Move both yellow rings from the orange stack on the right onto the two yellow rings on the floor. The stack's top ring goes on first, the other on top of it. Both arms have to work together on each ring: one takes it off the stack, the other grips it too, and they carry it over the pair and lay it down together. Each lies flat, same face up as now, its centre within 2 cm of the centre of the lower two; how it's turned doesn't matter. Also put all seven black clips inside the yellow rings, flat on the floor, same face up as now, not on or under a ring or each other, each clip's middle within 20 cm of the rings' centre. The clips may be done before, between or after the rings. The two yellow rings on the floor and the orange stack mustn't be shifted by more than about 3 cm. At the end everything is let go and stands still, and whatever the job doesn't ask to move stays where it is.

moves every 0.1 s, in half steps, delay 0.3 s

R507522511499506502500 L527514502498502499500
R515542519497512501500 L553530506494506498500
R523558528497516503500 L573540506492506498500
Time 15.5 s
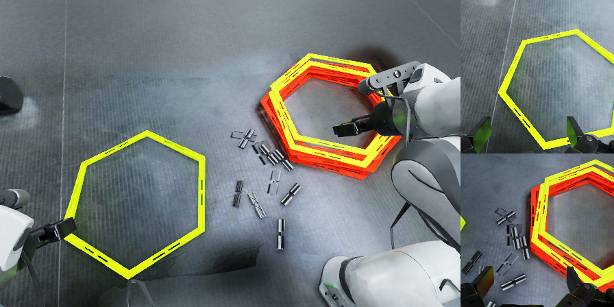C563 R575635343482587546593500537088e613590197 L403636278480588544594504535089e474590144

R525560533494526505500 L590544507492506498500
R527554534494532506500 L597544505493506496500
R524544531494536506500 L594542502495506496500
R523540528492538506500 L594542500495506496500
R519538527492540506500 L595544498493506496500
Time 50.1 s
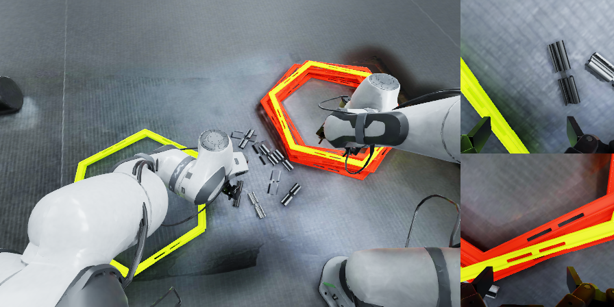C563 R596703363500600501581500442089e593563270 L493715324500600498587499450089e448575244

R580508519497500501500 L601508525506510502500
R565506514 L585510523504508501500
R567506515496498501500 L589510524504508499500
R570506516496498501500 L591512524504508499500
R578506518496500501500 L601512525504510499500
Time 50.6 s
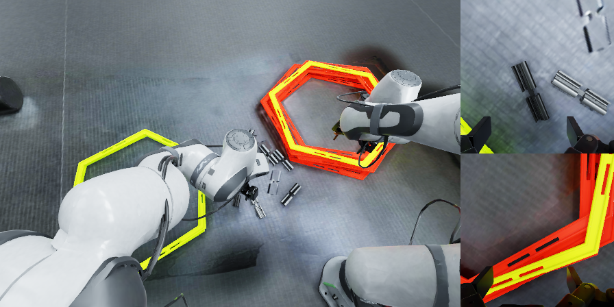C563 R610704366500600502577501436089e596564273 L508715324500600498583499444089e452578248

R563506512 L585512524504508499500
R565506512495498503500 L591512524506508500500
R567506513495500503500 L595512526506508500500
R577506516495500503500 L604512524506508502500
R562506511494498505500 L587514523504506501500
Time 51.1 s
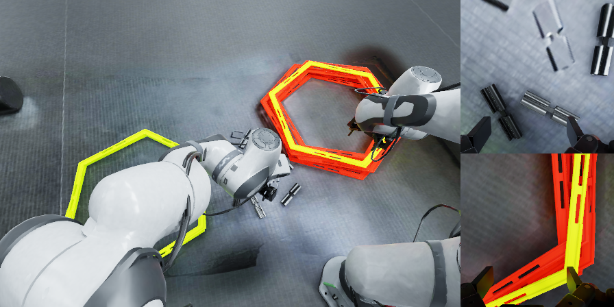C563 R623704370501600503573501431089e599565277 L522715324500600498579498439089e456582252

R563510513494498505500 L591516524504506501500
R562514515494496505500 L592520527506506500500
R569516520496496505500 L600522529506506500500
R554514515496496507500 L584522526506504500500
R550524516496494507500 L584534526506502502500
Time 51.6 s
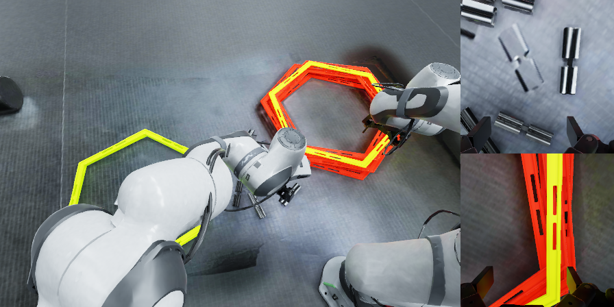C563 R637704373503600502568500427089e602567282 L537714324500600497576498434089e462586256

R541532515496492507500 L578544526506500502500
R535536515498490508500 L575550528506498502500
R531536516497490510500 L569550526506498502500
R517538512500490508500 L553552525508498502500
R507536511500490508500 L538550525508498500500
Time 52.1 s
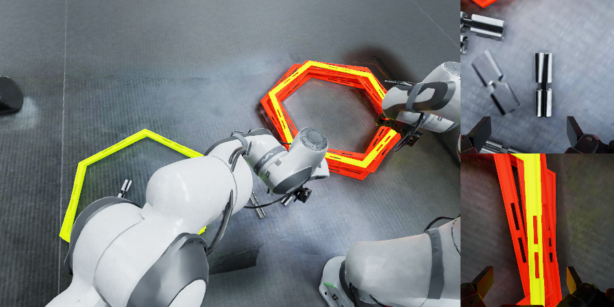C563 R650707375504600501567498425089e606570289 L551717325500600497574498432089e468592260

R497532510501492509500 L526548523508496500500
R493528510502492507500 L522542524508496500500
R493524510502492507500 L522538524508498500500
R493522508502490507500 L522536524509498499500
R491522508504490508500 L521536521509498499500
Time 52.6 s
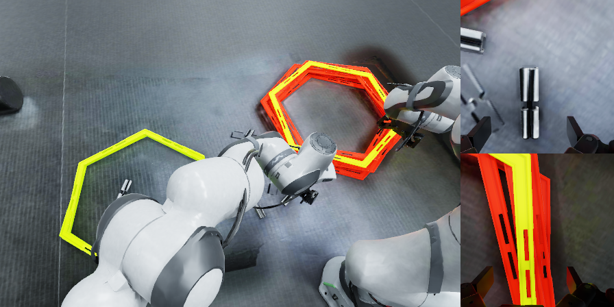C563 R653713376503600499567497426089e608573294 L555723325500600496574498433089e473598263

R491522508504492508500 L521538521509498499500
R489518507504492508500 L521532521511498499500
R489514507504492508500 L521526521511498499500
R489508507505490506500 L521522519511500499500
R489506507505490506500 L521518519511500497500
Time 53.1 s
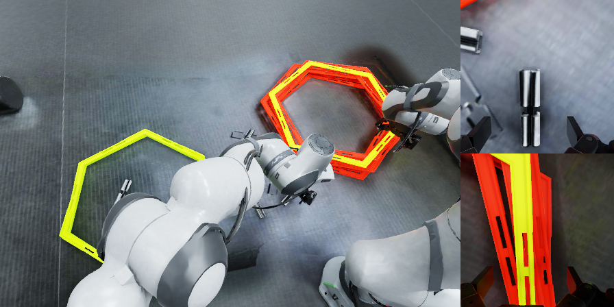C563 R654716376503600499567497426089e609575296 L555726325499600495574497433089e473600264

R487504507505492506500 L521518519511500497500
R488504505502492507500 L521518519511498497500
R488504505502492507500 L519518519509498499500
R486504504502492507500 L519518519509498499500
R486504504502492507500 L519518519509498499500
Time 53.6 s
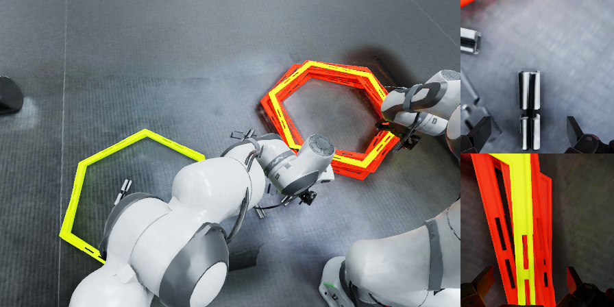C563 R654717376503600499567497426089e609575296 L556727325499600496574498433089e474601265

R486504504502492507500 L517518518509498499500
R486504504502492507500 L517520518509500499500
R486506504502492507500 L517518514509500499500
R489504503502492507500 L517516514509500499500
R491504501501492504500 L515512513507500498500
R493502502501494503500 L513512512507500498500
R495502503501494503500 L512510514507498498500
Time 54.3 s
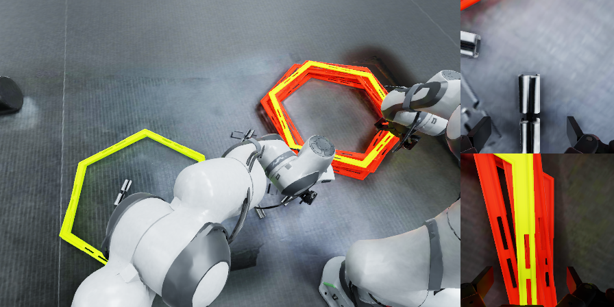C563 R653717376501600500567499426089e609575297 L556728326499600497574499433089e474602265

R495502503501494503500 L513512512507498498500
R494502500501496503460 L513512512507500498460
R494504500501496503460 L513514512507500498460
R494504500501496503460 L513514512507500498460
R494504500501496503460 L513514512507500498460
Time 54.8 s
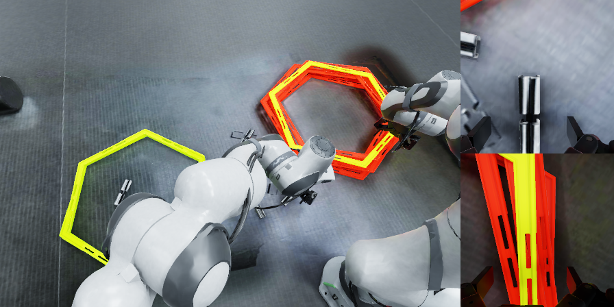C563 R653717376501600500568499426085e609575297 L556728326499600497574499433087e475602265

R494504500501496503460 L513514512507500498460
R494502500501496503460 L513514512507500498460
R496502501501496503460 L512512510504500499460
R498502499501498503466 L509508505503500499465
R496502501501498503475 L505504504502500501475
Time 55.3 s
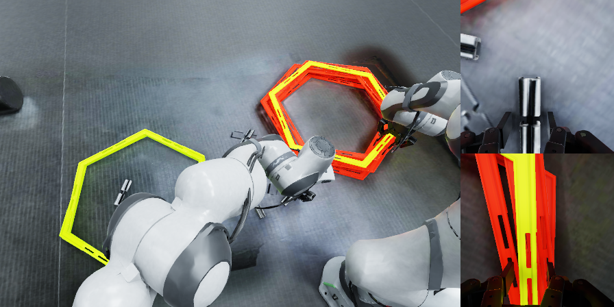C563 R653717376501600500568499427034e609575297 L557729327500600499574499433036e475602265

R496502501502498501475 L501498503502498501476
R496502501502498501475 L499472502502498501476
R496500501 L499448502500498500476
R496500501 L475428505
R496498501 L450414505
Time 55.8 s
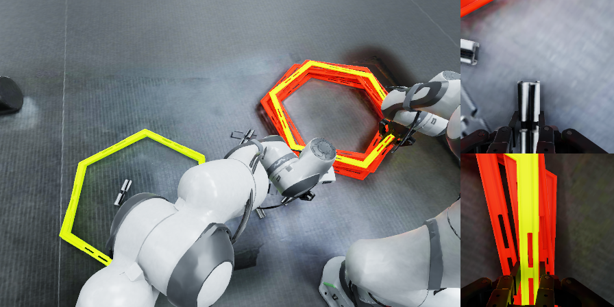C563 R653717376500600500568500427025e609575297 L558729328500600500574500433025e475602265

R496496501 L426406502
R496496501 L432428491
R496496501 L418450487494500500490
R496494501 L407470481493498502490
R496492501 L396480484494496500490
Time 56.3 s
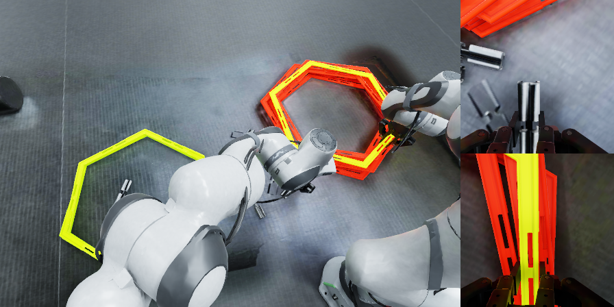C563 R653717376500600500568500427025e609575297 L554718333500600503576502435025e472598263

R496492501 L413484483494496500490
R496488501 L412482487494496498490
R496486501 L409482488496496499490
R496482501 L402482490497494497490
R496482501 L418482489
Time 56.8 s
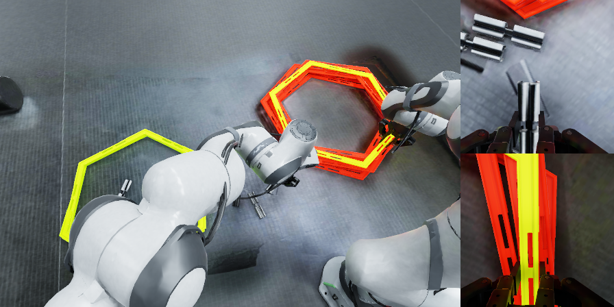C563 R653717376500600500568500427025e609575297 L539717336499600501579502438025e465592261

R496478501 L413482490497496497490
R496474501 L408484492496494499490
R496470501 L399484494498494499490
R494470500 L417484491
R494462500 L415484490499496497490
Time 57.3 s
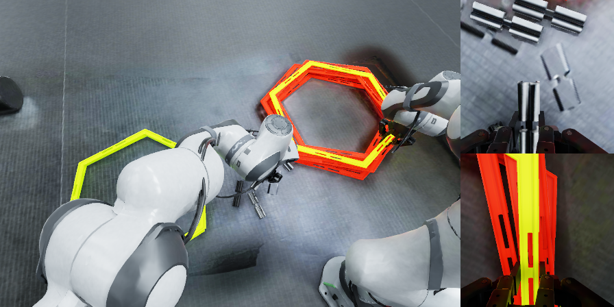C563 R653717376500600500569500427025e609575297 L525716339499600501582501442025e459589260

R494456500 L413484490497494497490
R494452498 L404484493497494497490
R493456496 L421484490
R492452493 L419484491499496497490
R490446493 L417484491499494497490
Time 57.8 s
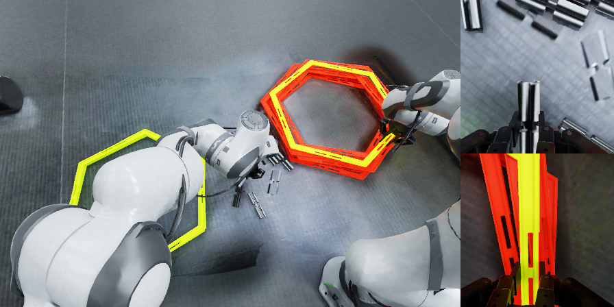C563 R653715377500600501569500427025e609575296 L510716342499600501585501447025e454587258

R488440492498498499490 L408484492499494497490
R488444492 L426484489
R478440489498492499490 L421484490499496497490
R468438488498488499490 L419484491499494497490
R457434482498484499490 L410484493499492497490
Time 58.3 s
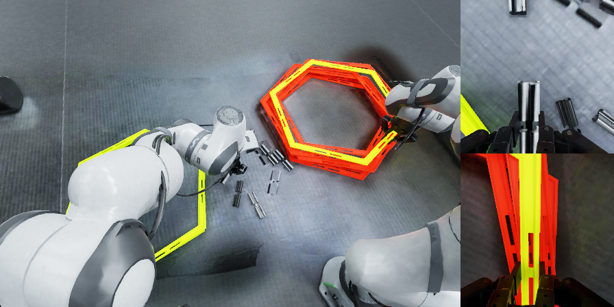C563 R652711377499600501569501428024e608573293 L494716346499600501587501451025e449585257

R463444478499484497490 L428484490
R453452470497482497490 L425484491497496497490
R442460463497480497490 L423486491497496497490
R430464457497476497490 L414486494497494497490
R443468461497480497490 L432486491
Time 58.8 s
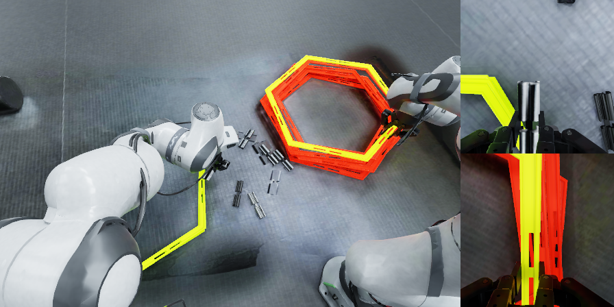C563 R647703378499600502573502431024e606570288 L480716349499600501590502456025e444584256

R439472460497480497490 L429486492499496497490
R437478459499478497490 L426484496499494497490
R428482456499476497490 L416484499499494496490
R445482462499480497490 L436484497499496496490
R441482462499480496490 L433484500499496496490
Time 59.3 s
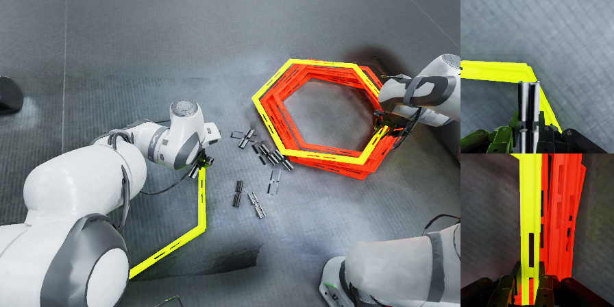C563 R637701376499600501579502439024e603568283 L466716351498600501592502461025e440584255

R438482464501478496490 L430484503497494495490
R428484461501474496490 L420484506497494495490
R420484460502472494490 L412486508497492495490
R416486461504472495490 L407490509497492495490
R418486462504472495490 L410494507495492494490
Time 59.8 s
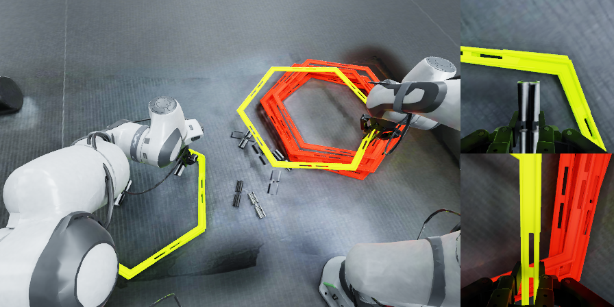C563 R625702372497600499586502449024e600566279 L452716354498600501594502466025e436584254

R416486461504470495490 L413496508495492494490
R416486459504470495490 L415500509494492494490
R418486462504470495490 L419500510494494494490
R416486461504470495490 L419502512494494494490
R414486460506470495490 L418502514494494492490
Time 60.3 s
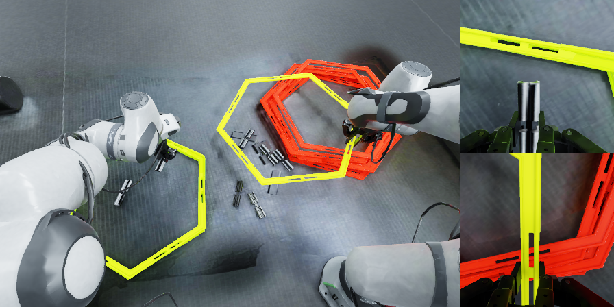C563 R608702367498600498593502462024e596564274 L433714357497600503596504473025e431585254

R418488462506470495490 L421502513494494492490
R416488461505470497490 L425512512494496492490
R416488461505468497490 L429524511494498492490
R415488463505470497490 L434532511494498492490
R413490464505470497490 L454542507496500492490
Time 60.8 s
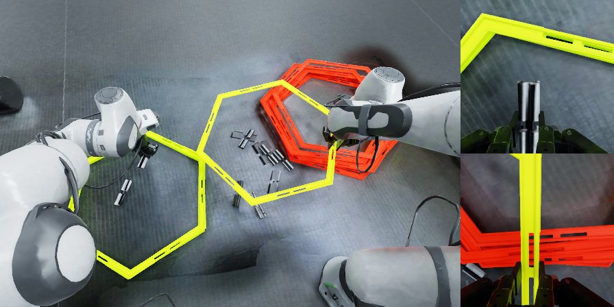C563 R591702363498600498598501478023e593563270 L415715361496600502598504478025e426589256

R418492466504472499490 L472544504496502492490
R430494470504476499490 L489542503496502492490
R444494472504480499490 L497534503498504493490
R457496476504484499490 L499526504498504493490
R464496480504486499490 L499520502500504494490
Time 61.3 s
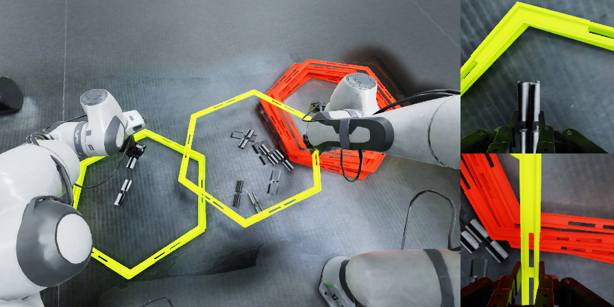C563 R574703358500600498600500495023e590563268 L406722362497600500598503480025e422594259

R472496483504490501490 L499516502499504496490
R478496485504490501490 L500514500
R479498487504492501490 L500512500
R485498489504494501490 L500508500
R487502489 L500508500
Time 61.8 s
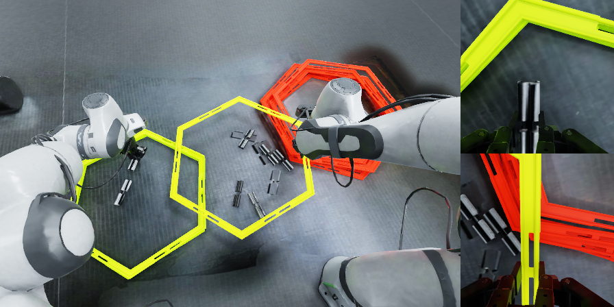C563 R568704356500600499600500503023e589563267 L405726363498600500598502480025e421598261

R490508491 L501508498
R490512491 L501510498
R492510491 L501508498
R494506494 L499506497
R494502494
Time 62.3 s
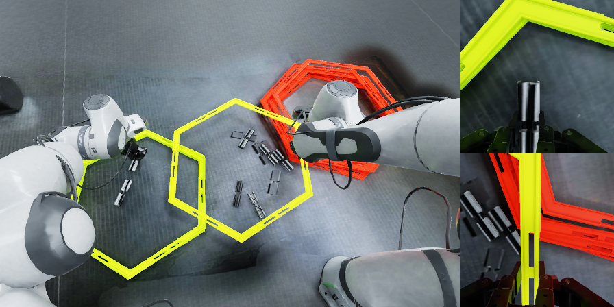C563 R566705355500600499600500504023e588563267 L406728363499600500598501481025e420598262

R494500494
R494498494
R494498494
R494498494
R494498494
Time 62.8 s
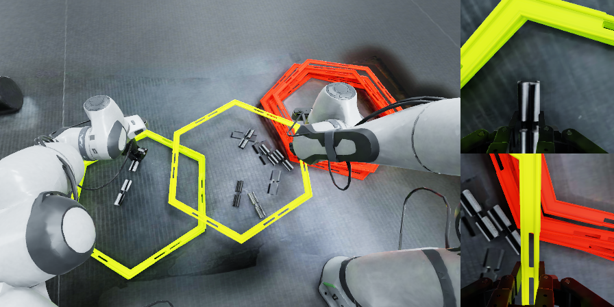C563 R566706355500600499600500505023e588563268 L405728363499600500598501480025e420599262

R494498494
R495498494
R497498495
R501496498
R503496499
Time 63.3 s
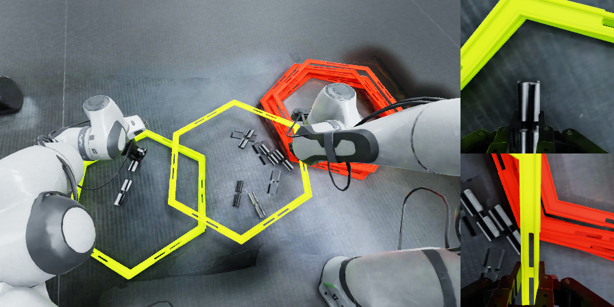C563 R565706354500600500600500505023e588563268 L405728363499600500598501478025e420599262

R503494499
R503494499
R503494499
R504494499
R504494499
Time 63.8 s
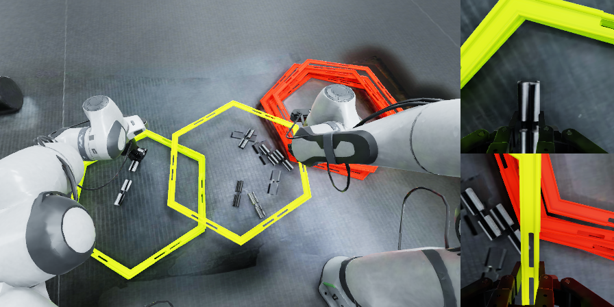C563 R565706354499600500600501505023e588563268 L405728362500600500598500479025e420599262

R504494499
R504494499
R504494499
R503494499
R503496499
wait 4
L502492501501500498540
L502486501500500500540
L500462500500498500540
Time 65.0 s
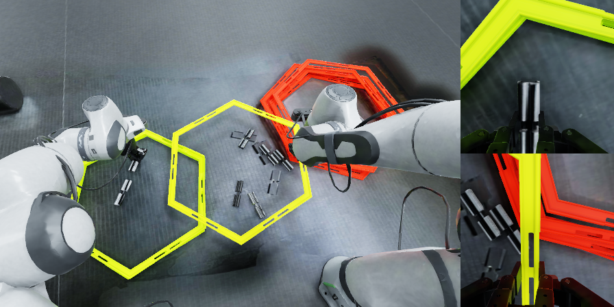C563 R565706354499600500600501505023e588563267 L405728362500600500598500479025e420599262

L499438497500496500540
L509398490500490500540
L519364481497486501536
L548356467497482503526
L576360452497478503517
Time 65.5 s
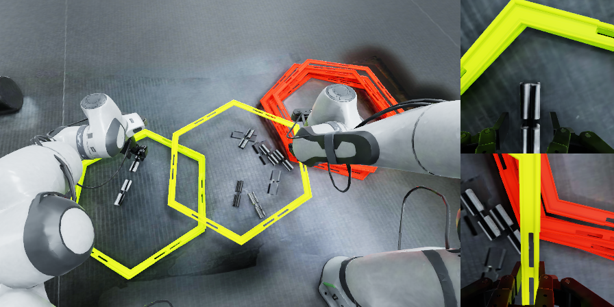C563 R565706354499600500600501505023e588563267 L406724364501600501598499480062e421596260

L593398439497478503507
L597434432496480505500
L594460429496480505500
L563478440496484505500
L560486443498484506500
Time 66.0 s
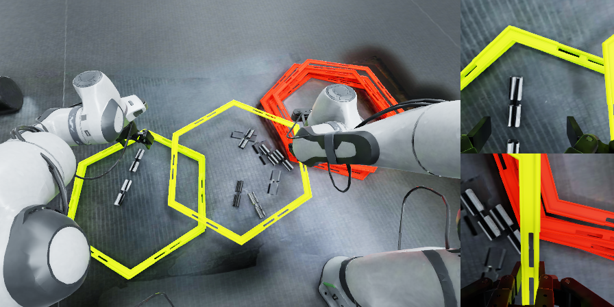C563 R565706354499600500600501505023e588563267 L418702362502600502599498488089e427586253

L563488446499482504500
L576490446501480504500
L559488458503484505500
L557496459503484505500
L552502462503484505500
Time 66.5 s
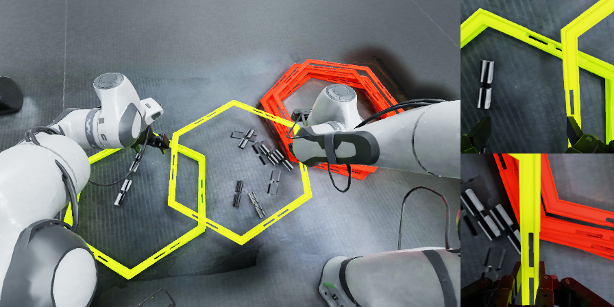C563 R565706354499600500600501505023e588563267 L433701355502600498600498495089e433580249

L549508463503484503500
L544508466503486503500
L530502472505488504500
L515504478505490506500
L506508481505492506500
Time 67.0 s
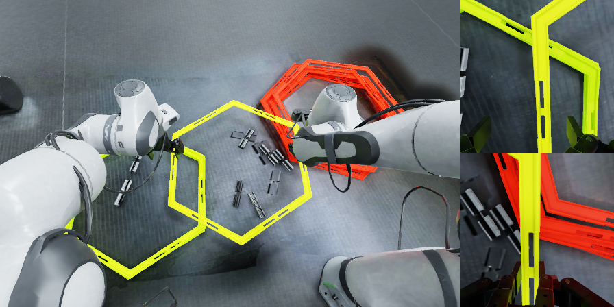C563 R565706354499600500600501505023e588563267 L444703350502600498600498501089e437578247

L503510484503494505500
L500512485505494506500
L499512489505494506500
L499514491505494506500
L495516494503494505500
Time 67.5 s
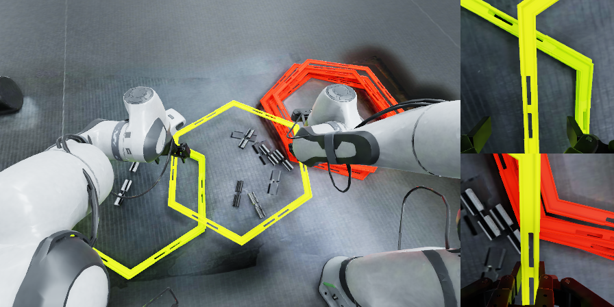C563 R565706354499600500600501505023e588563267 L447706348502600498600498502089e438578247

L493518496503494505500
L492514498505494506500
L492510500505494506500
L494506500504496508500
L494502500504496508500
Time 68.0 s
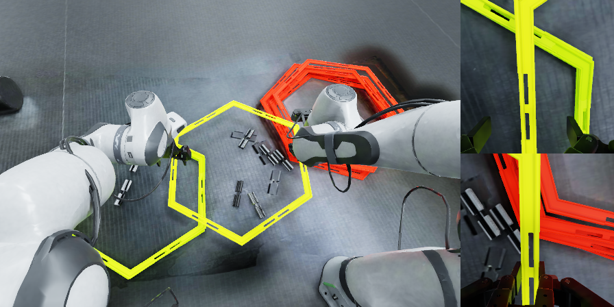C563 R565706354499600500600501505023e588563267 L448708347503600498600497503089e438578247

L494502500504496508500
L492502500504496508500
L490502499504496508500
L490502499504496508500
L490502499504496508500
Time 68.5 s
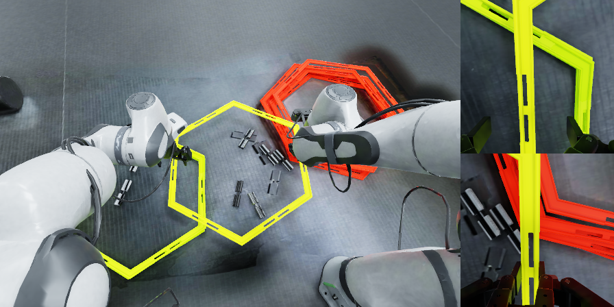C563 R565706354499600500600501505023e588563267 L448708347503600498600497503089e438578248

L490502499504496508500
L492502498503496505500
L495498496
L495496496
L495494496
L495494496
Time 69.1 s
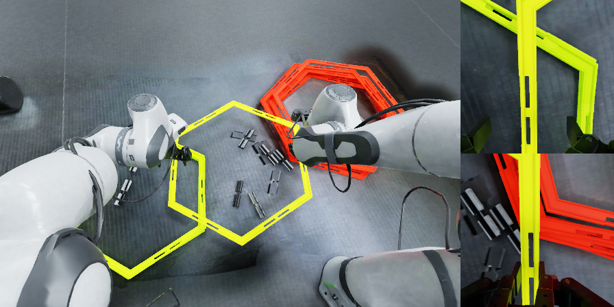C563 R565706354499600500600501505023e588563267 L448709348501600500600499504089e438578248

L497494497
L497494497
L497494497
L497494497
L497494497
L497494497
L497494497
L499494497
L499496497
hold
L501508498
L501516498
L500520500
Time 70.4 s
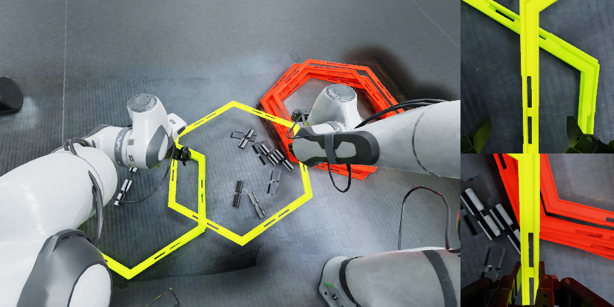C563 R565706354499600500600501505023e588563267 L447709348500600500600500505089e438578247

L501524503
L501522504
L502526507
L504528508
L503528509
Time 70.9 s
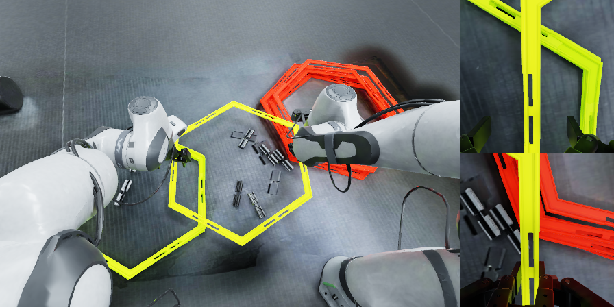C563 R565706354499600500600501505023e588563267 L447710346500600500600500505089e438578247

L503524509
L503520509
L503516509
L505514510
L503512509
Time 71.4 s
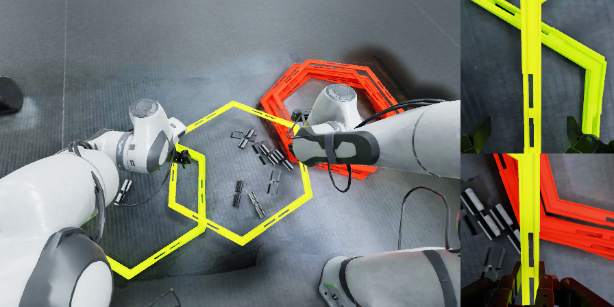C563 R565706354499600500600501505023e588563267 L446712346499600500600500505089e438579248

L503508509
L501504509
L501502511
L501502511
L501502511
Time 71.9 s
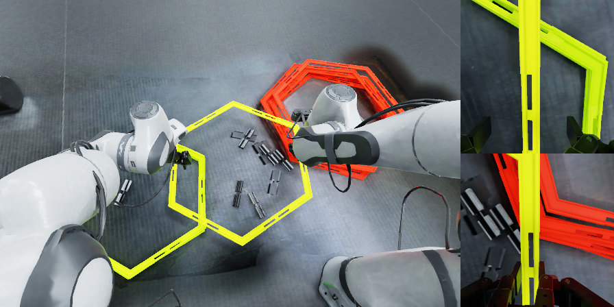C563 R565706354499600500600501505023e588563267 L447714346500600500600500505089e438579249

L501502511
L501502511
L501502509
L502502507
hold
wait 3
